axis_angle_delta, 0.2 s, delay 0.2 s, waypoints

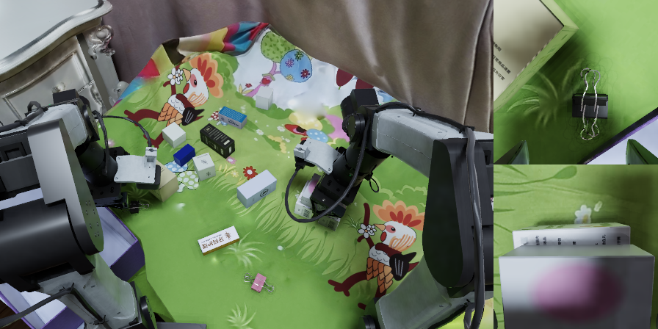R 284 -131 65, 11 23 -97, 89 -46 -1, 89. L 274 276 65, 16 -13 -98, -98 -12 -15, 56. Camera -118 17 698, 60 2 -80, 4 -100 0

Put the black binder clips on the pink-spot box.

right position: 0.0 -0.5 3.0; rotation: 0.19 -0.98 0.07 5.7; gripper: 9.0
left position: -0.2 -0.4 -3.8; rotation: -0.32 0.95 -0.03 6.7; gripper: 5.1
